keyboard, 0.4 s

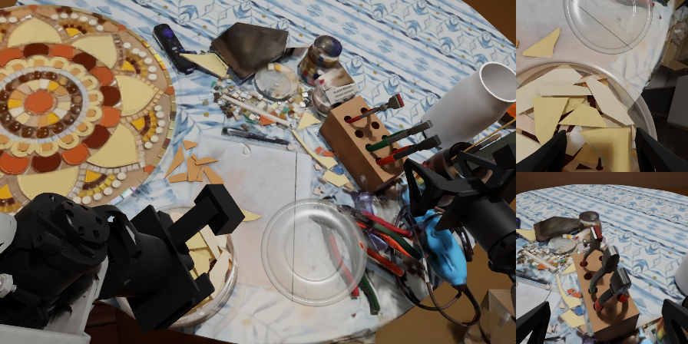R 356 447 248, -23 38 90, 97 4 23, 89. L 20 470 86, 53 84 11, 51 -21 -84, 55. Camera 629, 18 89 42, 98 -20 0

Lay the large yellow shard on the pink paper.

R> x1 L> a1 f14 s2 z5
